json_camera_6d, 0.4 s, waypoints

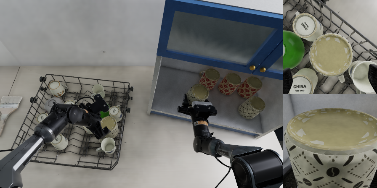R 238 17 806, 4 -77 64, 99 10 6, 81. L -169 117 751, 27 27 92, 60 70 -38, 99. Camera 871, 4 -52 -85
{"right": {"position": [0.238, 0.017, 0.806], "rotation": [0.111, -0.636, -0.764, 0.993, 0.100, 0.062], "gripper": 0.081}, "left": {"position": [-0.169, 0.117, 0.751], "rotation": [0.753, -0.657, -0.029, 0.600, 0.704, -0.379], "gripper": 0.099}}

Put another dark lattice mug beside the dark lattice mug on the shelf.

{"right": {"position": [0.311, 0.010, 0.808], "rotation": [0.165, -0.563, -0.810, 0.911, 0.401, -0.093], "gripper": 0.064}, "left": {"position": [-0.172, 0.122, 0.753], "rotation": [0.758, -0.652, -0.006, 0.600, 0.702, -0.383], "gripper": 0.100}}
